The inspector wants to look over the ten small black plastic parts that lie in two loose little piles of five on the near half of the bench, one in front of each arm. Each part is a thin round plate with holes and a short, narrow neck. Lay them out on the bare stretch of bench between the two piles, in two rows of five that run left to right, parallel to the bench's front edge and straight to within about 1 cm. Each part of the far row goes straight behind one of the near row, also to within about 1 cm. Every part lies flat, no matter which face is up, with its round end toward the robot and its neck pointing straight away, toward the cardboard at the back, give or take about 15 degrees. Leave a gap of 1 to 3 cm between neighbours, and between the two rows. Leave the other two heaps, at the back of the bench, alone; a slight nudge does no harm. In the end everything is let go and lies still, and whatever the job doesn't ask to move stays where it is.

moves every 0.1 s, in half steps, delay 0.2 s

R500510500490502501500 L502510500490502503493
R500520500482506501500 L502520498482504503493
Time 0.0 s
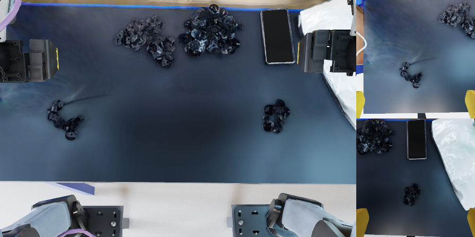C574 R568638320498589546600502499093 L433638319502589546600499499093

R498548498474512504491 L504548496475512508488
R496566494470520504491 L509566489469518510492
R495580488468532506491 L513582481467530514488
R497590490467540508495 L513592483465538517492
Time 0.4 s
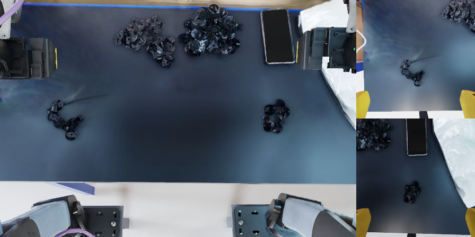C574 R568644321498592538600504497085 L433644320501592539600501496079

R500592496467548508493 L511592487467544516489
R502590502470550506495 L510588493471546516493
R500590504472552504494 L508586497473548514488
R500588502472554502500 L508586497473550512492
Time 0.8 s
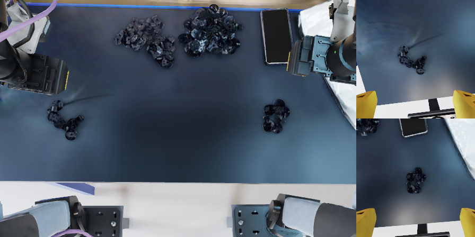C574 R566660320498598519597506475075 L435660316500598519597505475064

R500588504480554501493 L508588499483550509488
R500588502490554501495 L510588499490552507492
R500588502496554500493 L512586499498552506489
R500586506500552500495 L512582505502552506492
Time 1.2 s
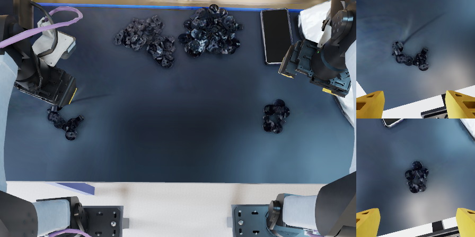C574 R565673319499600508589505455068 L436673315499600508590504456050

R501554512504540500500 L509550507506538504500
R501550512504534498495 L507542510506532504492
R501548512504528498495 L507538510506528504493
R500554504500526498500 L508546503504528502500
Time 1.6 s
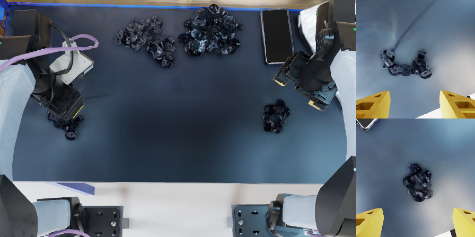C574 R565685320499600509578506437061 L437685315499600508579506438038

R502542502498520498500 L508532501502522502500
R502534502498516498500 L506526502502518502500
R502530502498514498500 L506524502502516500500
R500532498496512498500 L506528498498514500500
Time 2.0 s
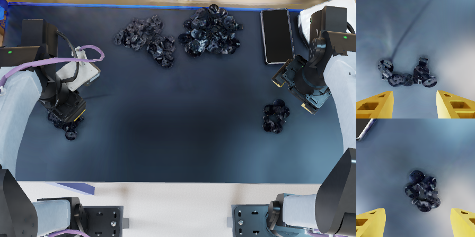C574 R564690321499600510572507431059 L438690316499600510573507432037

R500532494496512498500 L506526496498512500500
R500528494496510498500 L508522495498512500500
R500524494496510498500 L508520493496510500500
R500522494496508498500 L508520493496510500500
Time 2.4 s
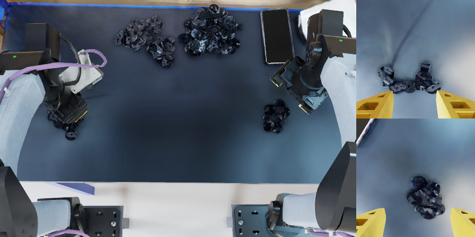C574 R564694321499599510569508428059 L438694316499599511570509430037

R499524492494508498500 L506522494494510500500
R499522490492508499500 L505522492494510500500
R499518490492506499500 L505516492494508500500
R499512490494506498500 L505510492494506500500
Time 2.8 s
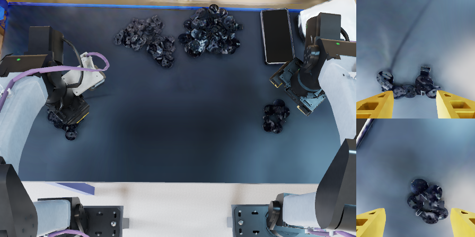C574 R564696322500599511568508427059 L438696316499599511569509428037

R499510488494504498500 L503508492494506500500
R499510488494504498500 L503508490494504500500
R499510488494504498500 L503508490494504500500
R499508488494502496500 L503506490494504500500
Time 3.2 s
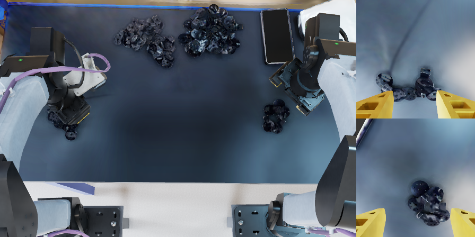C574 R564697322499599511567508426059 L438696316499599511568509427037

R501506492494502498500 L501504492
R502504494 L502502494
L500500496
L500500496
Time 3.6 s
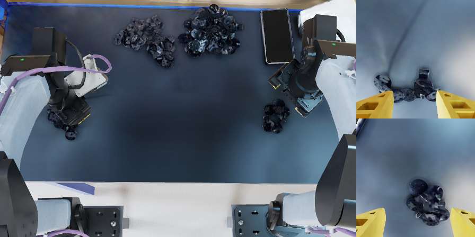C574 R564698321500600509566506425059 L439697316499599510567508426037

L500500496
L500500496
L500500496
L500500496
L500500496
L500500496
L500500496
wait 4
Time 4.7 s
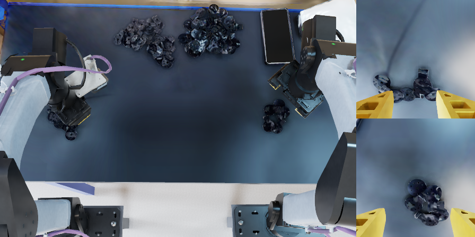C574 R564698321500600508566506425059 L439697316499600509566508426037

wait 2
R487496485502484498500
R473494466500468498500
R475496466500470498500
R475494460502468498484
R479494461502470498484
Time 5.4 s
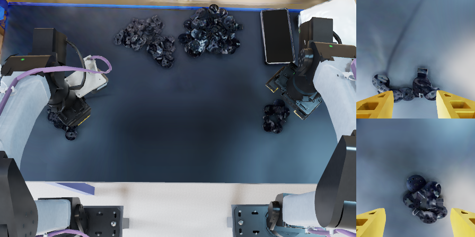C574 R562698318500600507572505431059 L439697316499600509566508426037

R477496458502470498491
R479496463502472498500
R484498471502476498500
R488498475502476498500
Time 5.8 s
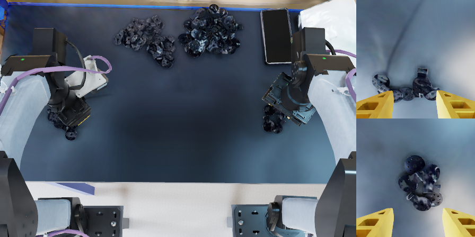C574 R559697313500600508580505440043 L439697316499600509566508426037

R488498477502476498500
R488496475502474498500
R490496475502474498500
R490498475502474498500
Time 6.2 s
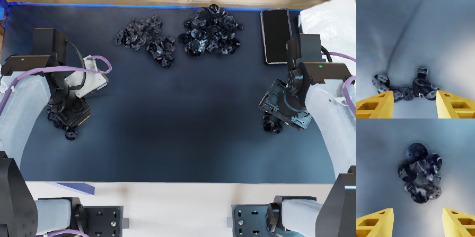C574 R557697310500600508585505447043 L439697316499600509566508426037

R492500479502478498500
R495500484500448496500
R497500490501416492500
R497500492502426494500
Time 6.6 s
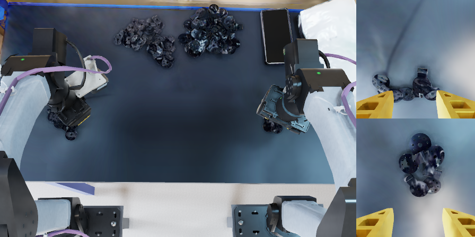C574 R556697308500600508590504457043 L439697316499600509566508426037

R498500494502448496500
R498500494502472498500
R498500494502482498500
R498500494502488498500
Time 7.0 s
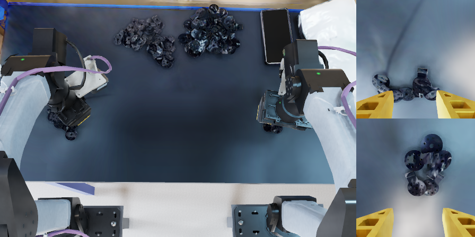C574 R557697308499600508599502484043 L439697316499600509566508426037

R498500494502492500500
R498500494
R498500496
hold
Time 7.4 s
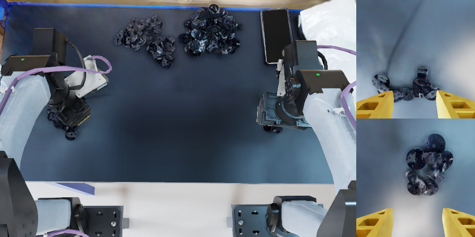C574 R557697307500600509599501488043 L439697316499600509566508426037

hold
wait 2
R498508504499500490500 L504510496498502498500
R496518504497500482500 L505520492496502498500
R498534506492502479500 L507536489492502499500
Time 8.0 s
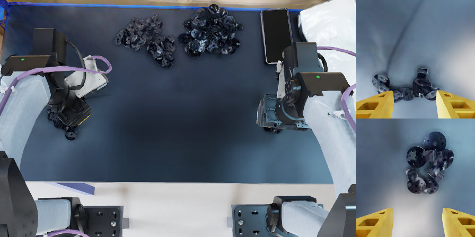C574 R556697307500600508599501489043 L439697316499600509566508426037

R507550508488508477500 L509546491492504499500
R511566507489512481500 L508558501494504498500
R511572511491512487500 L507566510496502498500
R509560511495510492500 L505556516
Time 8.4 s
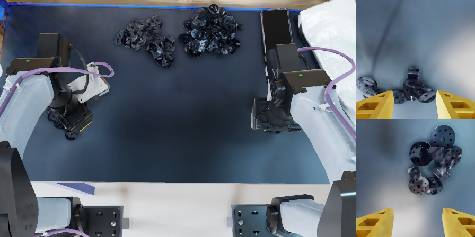C574 R555703306509600502599491493043 L439703312499600501566501425037

R507546516498510496500 L505542520504502500500
R507526518502508496500 L504520522508502499500
R507516514502508498500 L504510522508502499500
R507510510502508498500 L503506516506502500500
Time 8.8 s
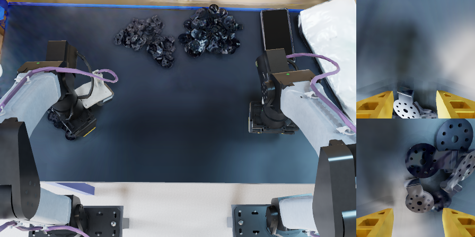C574 R555710306511599498599489492043 L439711312499600497566498425037

R506510506500508498500 L503506514506502500500
R506510506500506496500 L503506514506502500500
R506510504500506496500 L503506514506502500500
R506508504500506498500 L503506514506502500500
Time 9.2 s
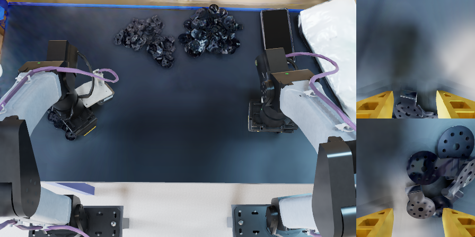C574 R555710307511599499599489491043 L439711312499600497566499425037

R504504502 L503506512
R502502502500502498471 L503506512506500498470
R502502500500502498471 L503506512506500498470
R502502500500500500485 L506504504502500496485
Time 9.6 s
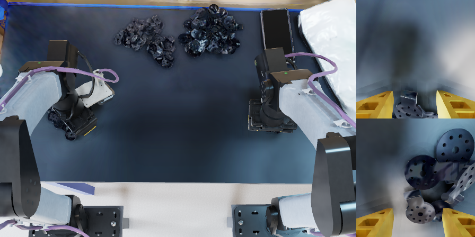C574 R556711307512599499599488489030 L439711313498600499565501424021

R500500500500500500489 L506502496498500496490
R500500500500500500489 L506502496498500496490
R500500500500500500489 L506502496498500496490
R500482500502500500490 L506484496502500496490
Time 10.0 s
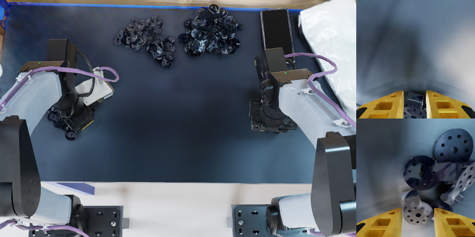C574 R556711307513599499599487489027 L439711314498600500565502424017

R500464500506500500490 L506466496504500498490
R500436500509500509490 L506436498510500497490
R498410500511500517490 L506406500516500497490
R498422502509498517490 L504412498514500497490
R492448501505494514490 L503434492506500498490
R487476491499492510490 L503464484
R487484491497494508490 L505476480494500496490
